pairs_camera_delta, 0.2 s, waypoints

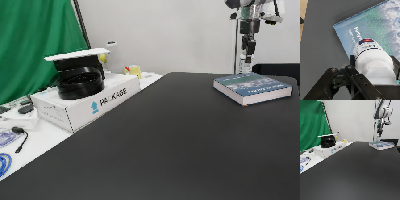R 440 -185 836, 12 90 42, -22 44 -87, 57. Camera 354, -13 -91 -40

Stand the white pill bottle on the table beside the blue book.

position x=-24 y=-27 z=+15 rotation rx=-1.2 ry=-0.3 rz=-0.6 grip=-40
